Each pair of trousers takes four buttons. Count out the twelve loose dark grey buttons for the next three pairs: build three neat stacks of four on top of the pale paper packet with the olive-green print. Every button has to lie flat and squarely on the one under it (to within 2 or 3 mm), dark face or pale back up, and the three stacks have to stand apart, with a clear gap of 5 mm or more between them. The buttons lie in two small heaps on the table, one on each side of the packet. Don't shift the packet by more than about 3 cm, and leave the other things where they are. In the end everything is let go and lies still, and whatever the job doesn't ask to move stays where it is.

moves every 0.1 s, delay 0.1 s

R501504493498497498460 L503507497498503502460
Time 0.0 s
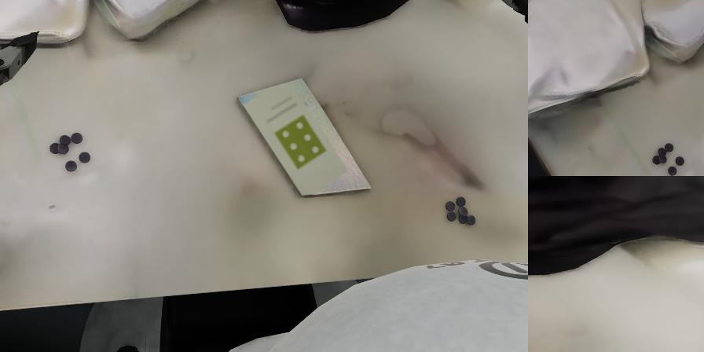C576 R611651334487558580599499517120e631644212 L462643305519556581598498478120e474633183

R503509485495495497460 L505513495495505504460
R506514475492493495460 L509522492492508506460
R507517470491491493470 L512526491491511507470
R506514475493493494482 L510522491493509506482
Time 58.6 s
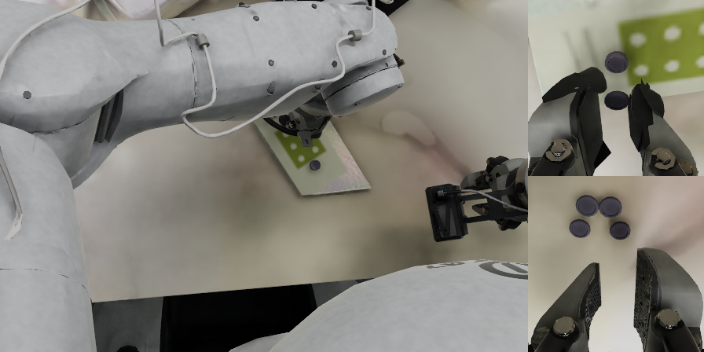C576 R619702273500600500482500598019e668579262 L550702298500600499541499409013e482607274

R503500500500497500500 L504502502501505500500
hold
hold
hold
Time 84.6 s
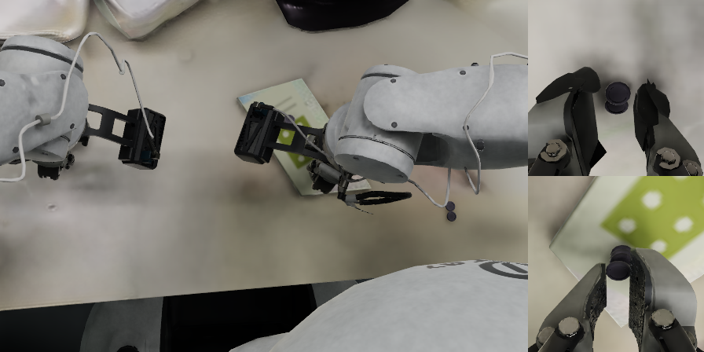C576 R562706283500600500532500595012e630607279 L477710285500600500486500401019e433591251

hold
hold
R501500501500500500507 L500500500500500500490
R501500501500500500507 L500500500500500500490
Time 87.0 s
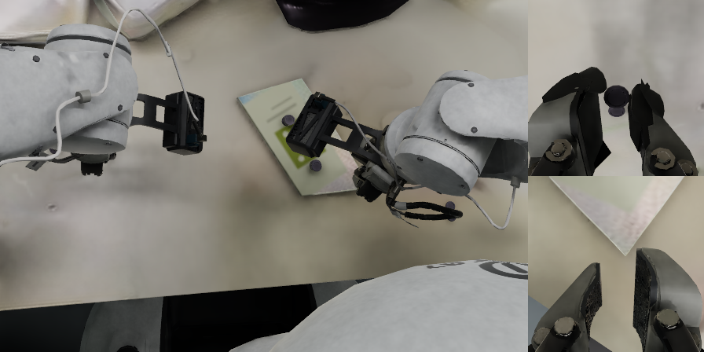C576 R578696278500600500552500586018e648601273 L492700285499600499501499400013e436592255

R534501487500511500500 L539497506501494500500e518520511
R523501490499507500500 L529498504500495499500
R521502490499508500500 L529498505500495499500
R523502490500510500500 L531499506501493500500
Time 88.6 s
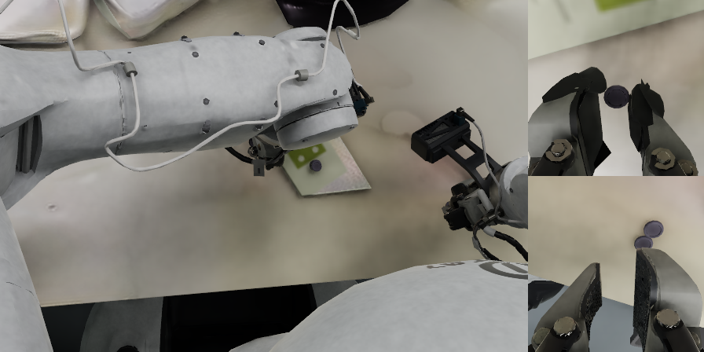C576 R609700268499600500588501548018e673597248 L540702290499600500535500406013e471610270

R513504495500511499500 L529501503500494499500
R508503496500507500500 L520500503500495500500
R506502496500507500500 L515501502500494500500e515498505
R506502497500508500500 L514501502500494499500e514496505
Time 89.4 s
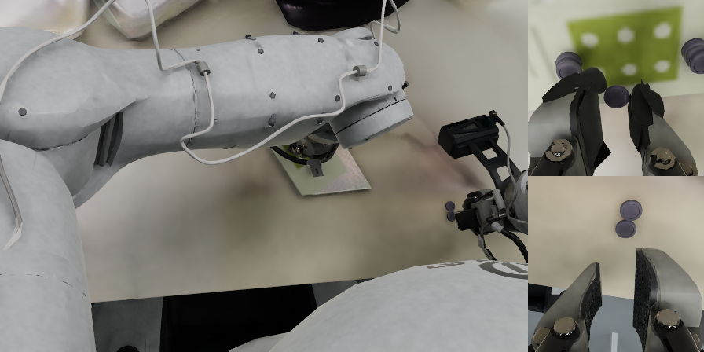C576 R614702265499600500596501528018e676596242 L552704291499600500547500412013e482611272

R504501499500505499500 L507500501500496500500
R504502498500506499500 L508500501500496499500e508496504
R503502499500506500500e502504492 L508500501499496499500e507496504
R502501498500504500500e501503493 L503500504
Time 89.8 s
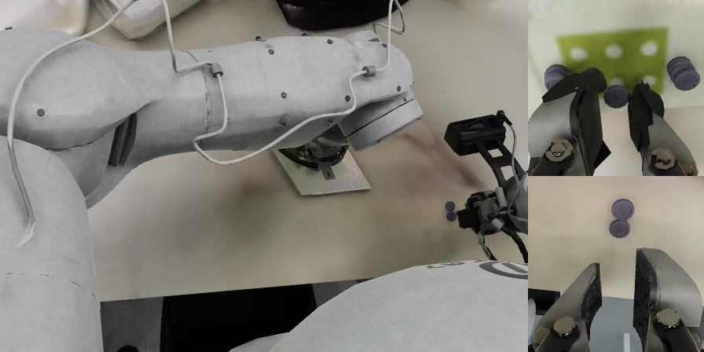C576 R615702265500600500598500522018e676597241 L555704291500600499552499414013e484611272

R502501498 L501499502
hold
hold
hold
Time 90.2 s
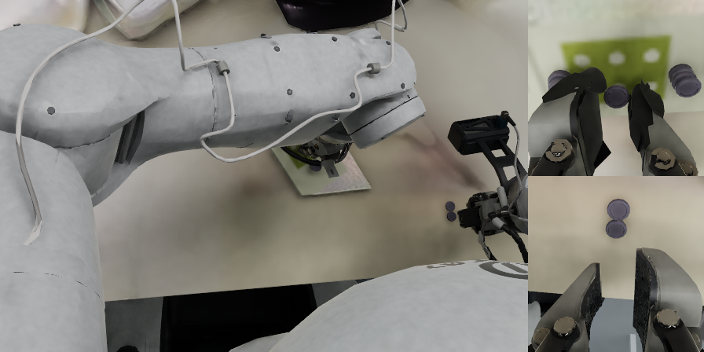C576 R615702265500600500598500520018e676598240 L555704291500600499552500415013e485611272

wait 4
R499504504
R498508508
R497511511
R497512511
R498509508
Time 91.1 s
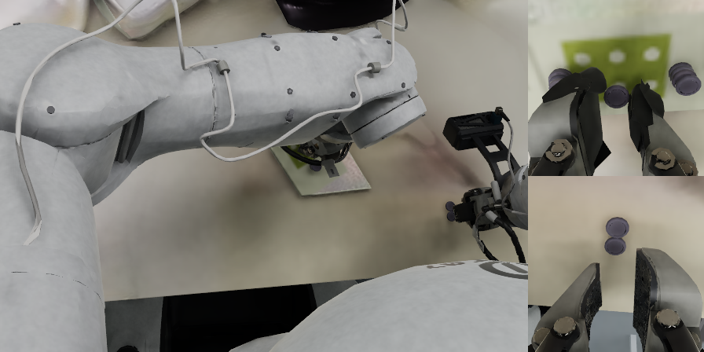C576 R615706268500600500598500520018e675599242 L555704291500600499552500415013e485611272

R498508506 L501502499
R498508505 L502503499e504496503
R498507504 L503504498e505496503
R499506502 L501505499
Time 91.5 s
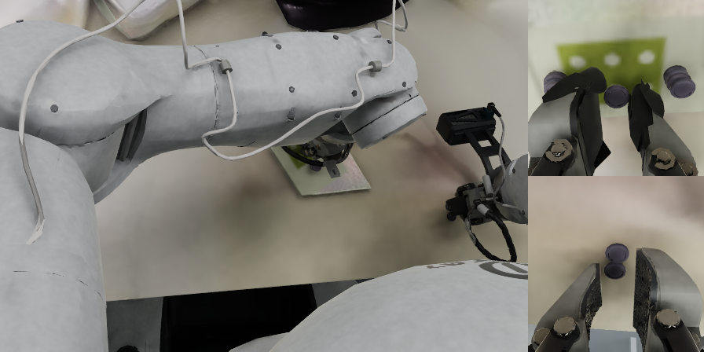C576 R614709269500600500598500520018e673601244 L556705291500600499553499415013e486610273

R499506502 L501506498
R499505501 L500506498
R499504501 L499507498
R499503501 L499507498
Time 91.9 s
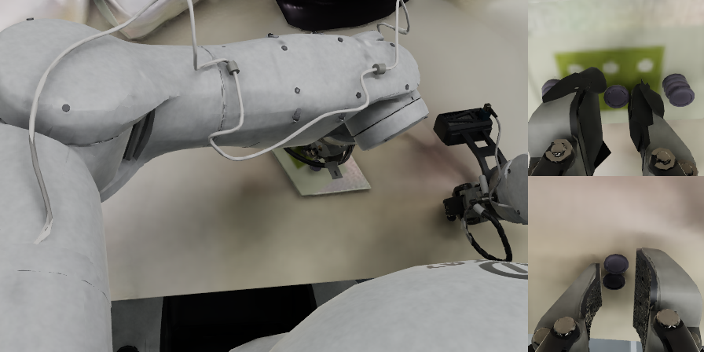C576 R614711269500600500598500520018e673602244 L557706291500600499553499415013e487610273

R499503501 L500506498
R498502501 L500504498
R499501501 L499503498
R499501501500500500491 L499503498500501501514
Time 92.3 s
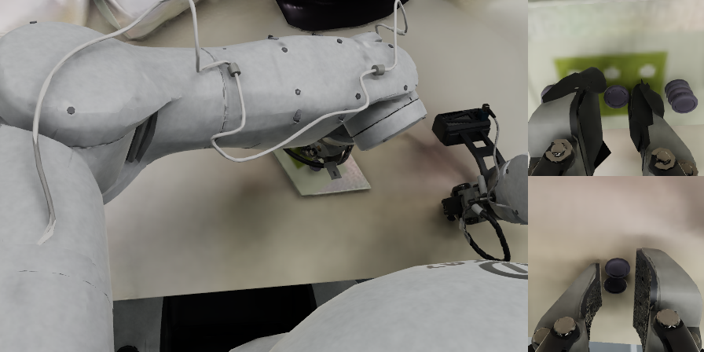C576 R614711270500600500598500520018e673603244 L557707291500600499553499415013e488611273

R500501501500500500491 L499503498500501501507
R500501501500500500494 L500502498
hold
hold
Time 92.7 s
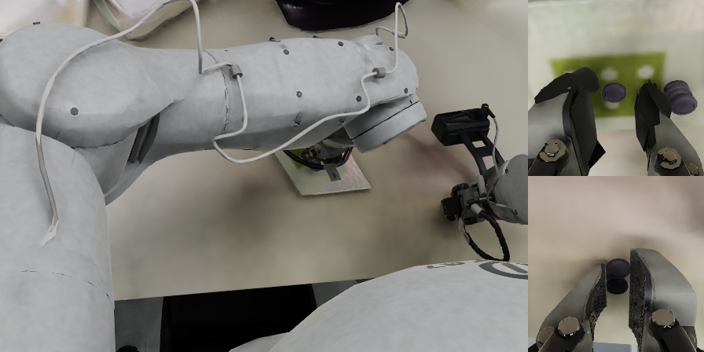C576 R614711270500600500598500520012e672603244 L557707291499600499552500415020e488611272

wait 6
R500498501 L499497500
R500496501 L499495500
R500491501 L500491501
R500488502 L501488502
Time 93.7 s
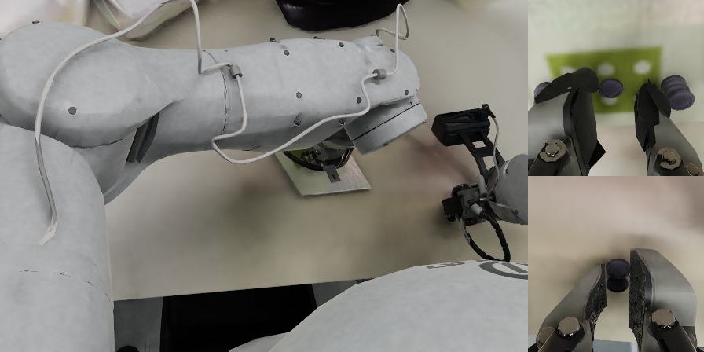C576 R614710269500600500598500520012e673602244 L556706290499600499552500414020e487610273

R496482504500496500500 L495482502
R492476505500492500500 L488476502
R482479510501488501500 L477480503501500499500
R475486512501486501500 L470485502
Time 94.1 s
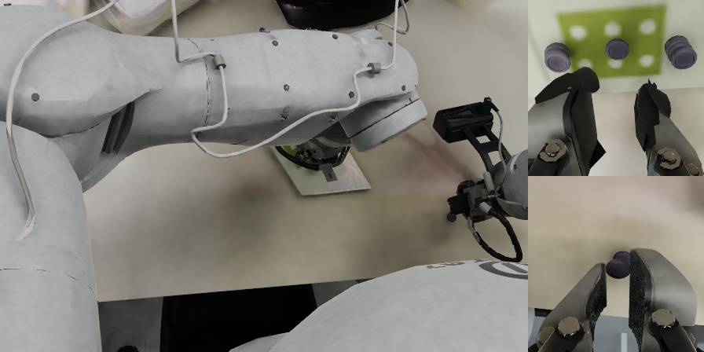C576 R611703270500600499596500529012e672600247 L551700289499600499551500414020e480607274

R472490512501486501500 L469490501501501499500
R473493511501487500500 L469493500
R473496512501488500500e483512518 L466495498500502499500
R472497513501487500500e481513518 L462497498e467486494
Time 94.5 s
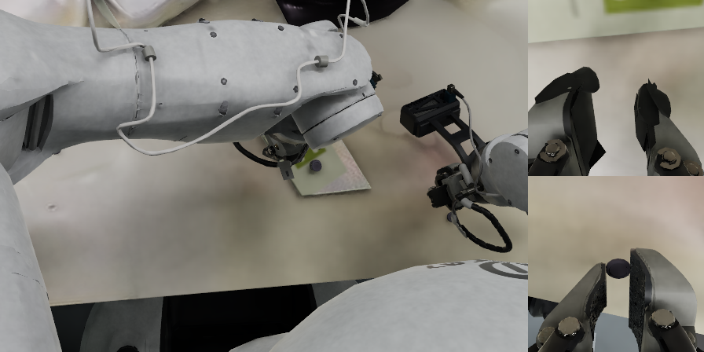C576 R601700275500600500589500546012e667602254 L537697289499600499550500413020e468603273

R480498509500492501500 L474497500
R481499508500492500500 L475498500501501500500
R479500510500489500500 L470498499
R474500511501487500500 L461500498500501500500
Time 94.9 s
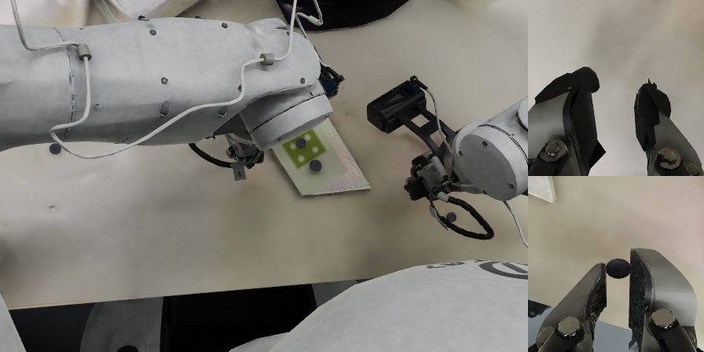C576 R592700278500600499581501559012e661605260 L525697288499600500549500413020e458599270

R483500509501492500500 L474499499
R483500508500491500500 L475499499
R481501509500488500500 L470499499501502499500
R476500511501487500500 L461501499
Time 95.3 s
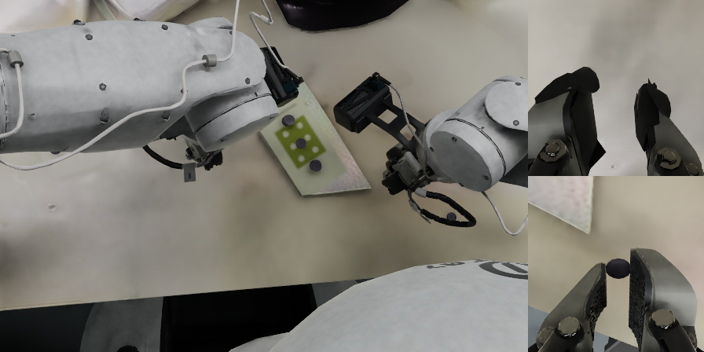C576 R584700281500600499571501570012e655606265 L513697287500600500547500412020e449596265

R486500508501492500500 L477500499e484498487
R486500508501491500500 L478500499500501500500e485499486
R482502509500487499500 L474500498
R480501509501487500500 L470500501
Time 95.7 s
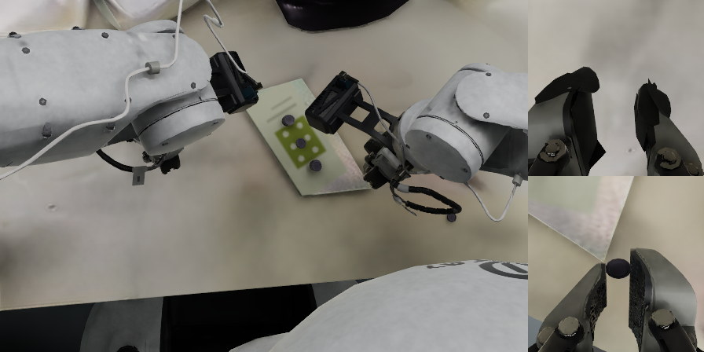C576 R578701283500600499560501580012e648607270 L502698286499600499545500411020e441594259

R480501510501486500500 L470500500500501500500
R479502510500484500500 L466502498
R484501509501488500500 L474501499501501500500
R486502509501487499500 L476501499
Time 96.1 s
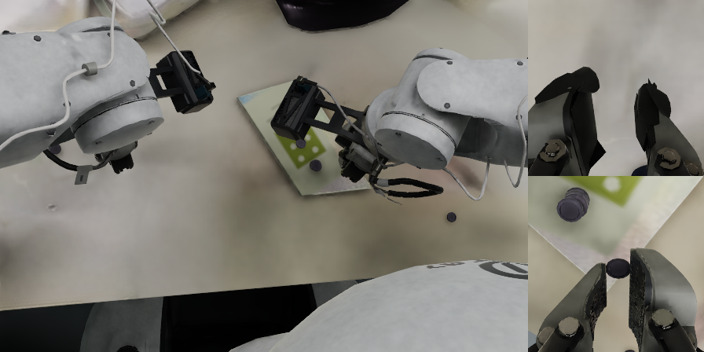C576 R570702286499600500543501590012e640607275 L489699286499600499544500410020e434591253

R484503508501484499500 L475501499500502499500
R487501507501489500500 L479501500e490498486
R490501506501489500500 L482501501501501500500e492500487
R490501507500486500500e486492509 L484501501
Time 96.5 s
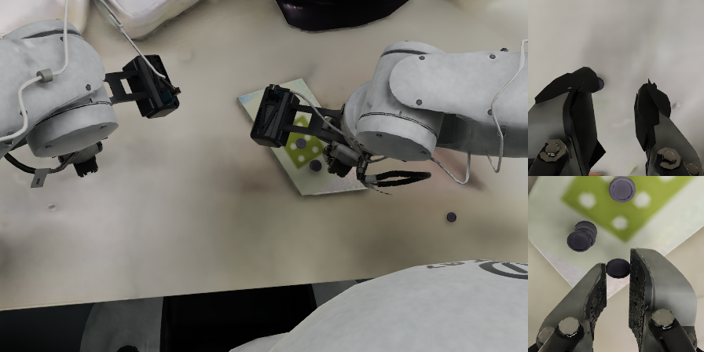C576 R565703288500600500526500597012e634607277 L481700285499600499541500409020e431589249

R490501506500488500500e486492509 L484500502
R493501507501489499500 L487500503500501500500
R493501505501488500500 L489501502
R493500505501489500500 L490501502
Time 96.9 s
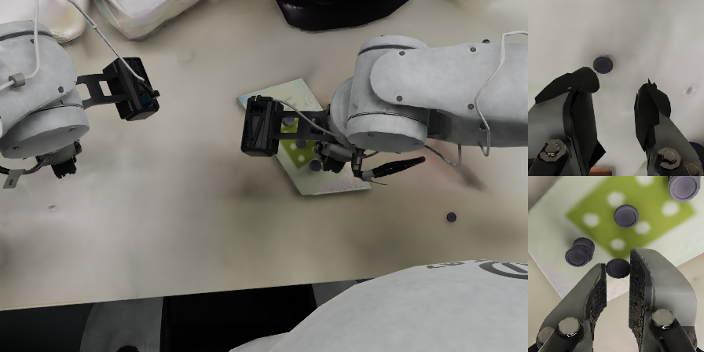C576 R561704290500600499508501600012e630605280 L476701285499600499539499408020e429588246

R495500504501492500500 L492500501
R496500504501492500500 L494500501501501500500
R496501503501490500500 L494501501
R496501504501489500500 L494501500
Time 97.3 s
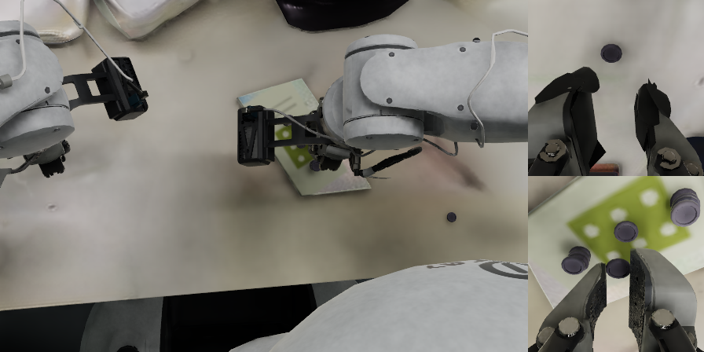C576 R560704291500600500495500600012e628604281 L473701285499600500538500408020e428587244

R497500503500491500500 L494501500500501499500
R498500504500491500500 L495500500
R497500504501490500500 L495500501
R498499503501494499500 L498500501
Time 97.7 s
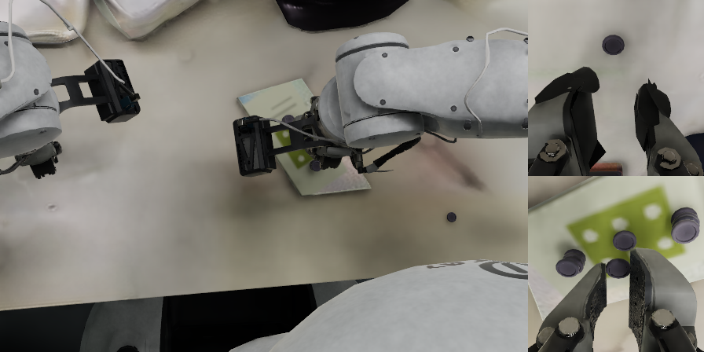C576 R559705291499600499481501598012e626603282 L471701284500600499537500407020e427587244

R499499502
R500499502
R500499502
hold
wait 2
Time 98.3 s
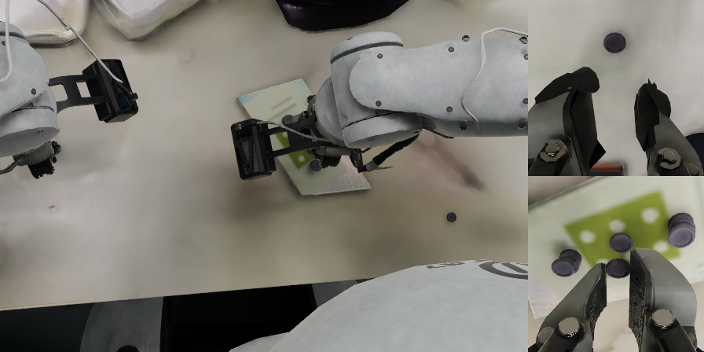C576 R558704292500600500480500598012e626603282 L471701284500600500537500407020e428587244

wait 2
L503504502
L505508503
L507512502
L506513500
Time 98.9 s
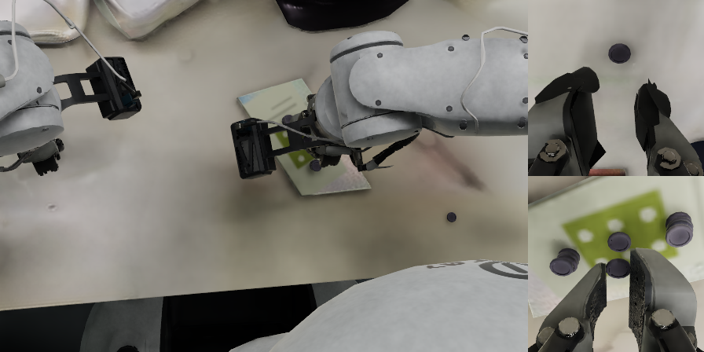C576 R558704292500600500480500598012e625603282 L473704286500600500538500407020e429588245

L504510500
R499502500 L502509500
R498504500 L502508500
R498504499 L502508499
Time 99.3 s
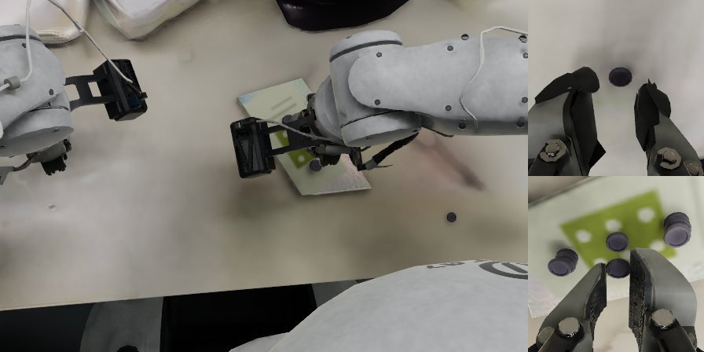C576 R558705292500600500480500598012e625603282 L474707286500600500538500407020e430590247

R498506498 L501507499
R498507498 L500507499
R499506498 L500506498
R499505498 L500505498
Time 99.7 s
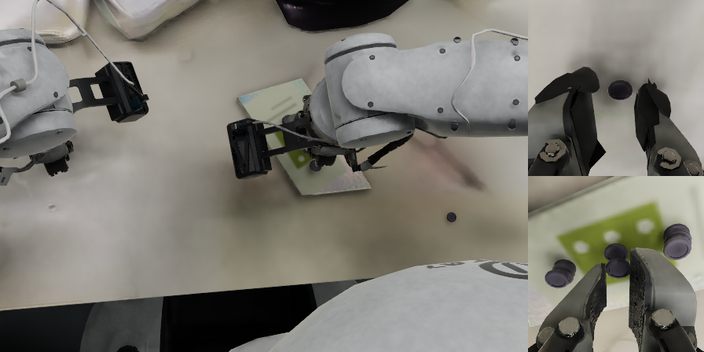C576 R557707292500600500480500598012e624604282 L474709286500600500538500407020e431592248

R499504499 L500504499
R500504499 L501503499
R500503499 L501502499
R500502498 L500502499
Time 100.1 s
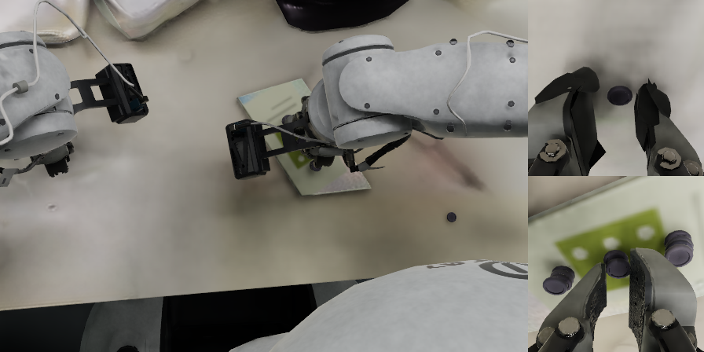C576 R557708292500600500480500598012e624605282 L474710286500600500538500407020e431592248

R499501498500500501507 L500501499500501500489
R499501499500500501507 L500501499500501500489
R500501498500500500506 L501501498499500500494
L501501498
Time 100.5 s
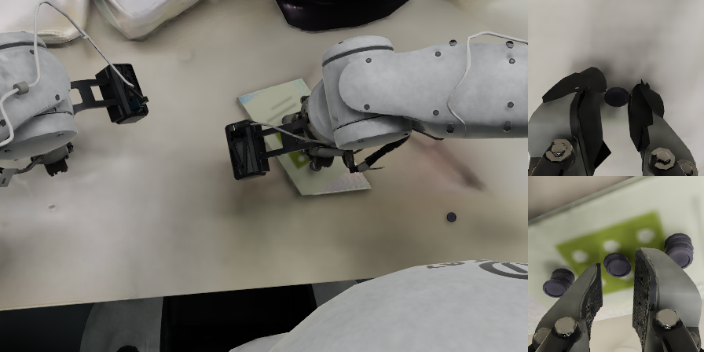C576 R557708292500600500480500598018e624605282 L474710286500600500537500407012e432592248

hold
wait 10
R500497501 L500498499
R500495501 L500496499
R500491501 L500492500
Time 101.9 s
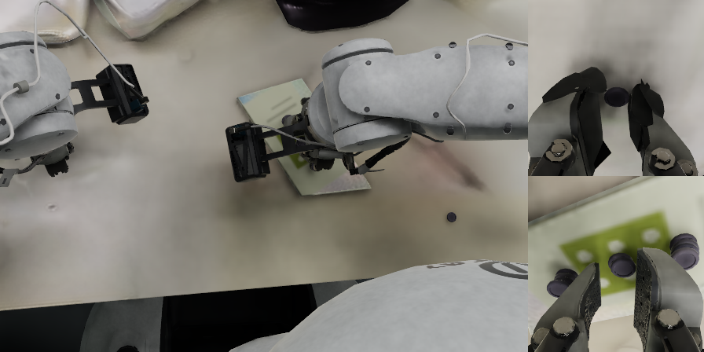C576 R557707291500600500480500598019e624604282 L474710285500600499537499407012e431592248

R500488501 L500488502
R505482499500504501500 L506481503
R511477497500507501500 L511475504
R522482493500509500500 L524477507
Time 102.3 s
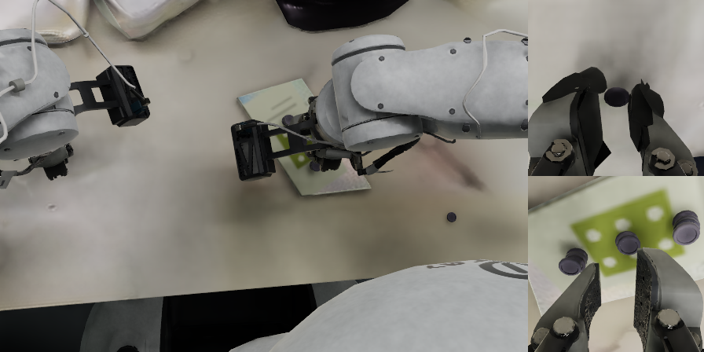C576 R560701290500600500485500599019e629602281 L476704284499600498537498407012e431590248

R529488489500510500500 L532482509
R530492487500509500500 L535486508
R531495486500509500500 L535490508
R532498486500509500500 L536493507e514515512
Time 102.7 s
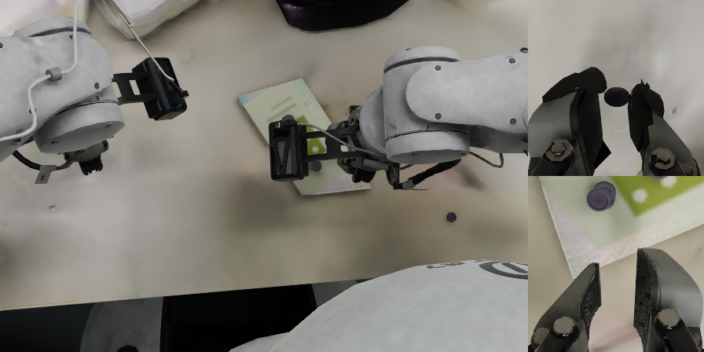C576 R571698285500600500499500600019e640600278 L487700286499600498538499407012e434592251

R535499485500509500500 L539494507e516517512
R524499489500506500500 L529496504
R524500489500506500500 L529497505
R528500488500508500500 L532498506
